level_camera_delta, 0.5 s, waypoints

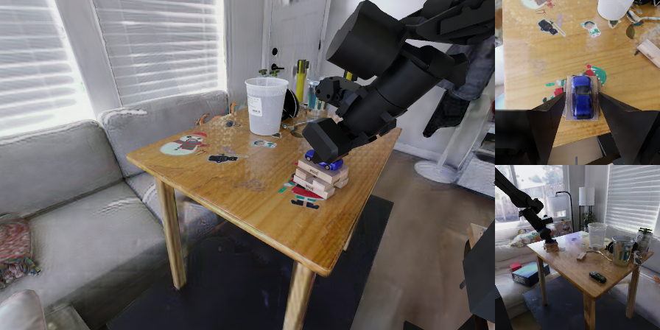R 145 198 366, -33 86 40, 78 1 62, 50. Camera 264, 0 52 86, 100 0 0

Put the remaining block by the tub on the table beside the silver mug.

R510449518500486500489
